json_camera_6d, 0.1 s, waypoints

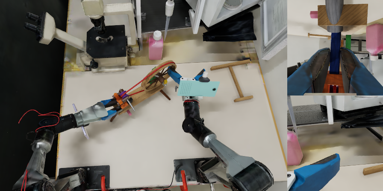R 197 -123 890, 7 -86 51, 100 8 0, 135. L -100 37 863, 79 -25 55, -48 -82 32, 16. Camera 984, -1 -32 -95
{"right": {"position": [0.197, -0.123, 0.890], "rotation": [0.043, -0.505, -0.862, 0.997, 0.080, 0.003], "gripper": 0.135}, "left": {"position": [-0.100, 0.037, 0.863], "rotation": [-0.371, 0.516, 0.772, -0.481, -0.818, 0.316], "gripper": 0.016}}

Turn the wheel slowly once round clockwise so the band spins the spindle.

{"right": {"position": [0.182, -0.096, 0.926], "rotation": [0.011, -0.535, -0.845, 0.999, 0.048, -0.017], "gripper": 0.135}, "left": {"position": [-0.100, 0.037, 0.863], "rotation": [-0.367, 0.518, 0.773, -0.484, -0.816, 0.317], "gripper": 0.000}}
